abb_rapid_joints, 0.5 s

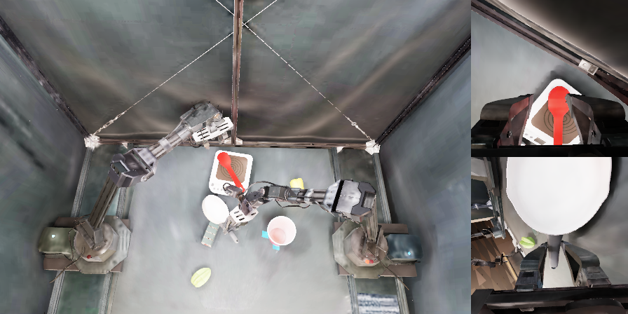R joints -22 24 22 73 39 -26, 56 15 44, -40 59 -70, 41 -56 -72, 24. L joints 44 41 -39 1 86 -76, 371 78 113, 2 1 -100, 49 -87 1, 43. Camera -208 12 1233, 43 -2 -90, 2 -100 2
T_ROB_R: MoveAbsJ [-22.2,24.2,22.1,73.4,39.1,-26.4], vmax, fine, tool0;
T_ROB_R: g_MoveTo 24.4;
T_ROB_L: MoveAbsJ [44.3,41.2,-38.7,1.4,86.2,-76.2], vmax, fine, tool0;
T_ROB_L: g_MoveTo 43.2;

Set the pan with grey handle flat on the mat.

T_ROB_R: MoveAbsJ [-22.5,16.3,22.3,63.0,43.2,-13.5], vmax, fine, tool0;
T_ROB_R: g_MoveTo 0.0;
T_ROB_L: g_MoveTo 43.8;
